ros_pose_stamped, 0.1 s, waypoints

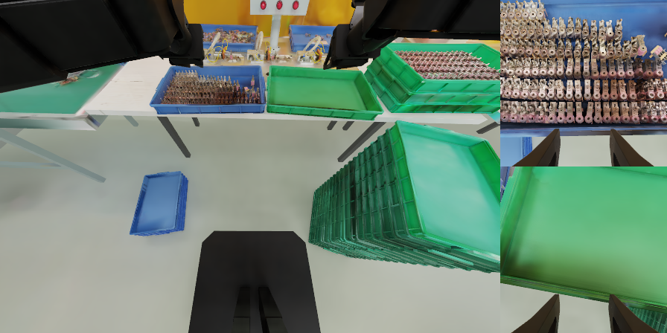R 663 -204 183, 61 5 -79, 7 -100 -1, 35. L 673 185 180, 64 0 -77, 0 -100 0, 35. Base. Camera 219 26 379, 50 0 -87, 0 -100 0
right_pose: {position: {x: 0.6629, y: -0.2044, z: 0.1825}, orientation: {x: -0.945, y: -0.032, z: -0.324, w: 0.014}}
right_gripper: {position: 0.0355}
left_pose: {position: {x: 0.6725, y: 0.1850, z: 0.1803}, orientation: {x: -0.940, y: -0.002, z: -0.340, w: 0.001}}
left_gripper: {position: 0.0348}
base: {forward: 0.0000, left: 0.0000, turn_left: 0.000}

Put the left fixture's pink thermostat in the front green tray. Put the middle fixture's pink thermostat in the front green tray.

right_pose: {position: {x: 0.6627, y: -0.2048, z: 0.1818}, orientation: {x: -0.946, y: -0.038, z: -0.321, w: 0.012}}
right_gripper: {position: 0.0361}
left_pose: {position: {x: 0.6728, y: 0.1850, z: 0.1802}, orientation: {x: -0.940, y: -0.002, z: -0.340, w: -0.006}}
left_gripper: {position: 0.0355}
base: {forward: 0.0144, left: -0.0022, turn_left: -0.001}
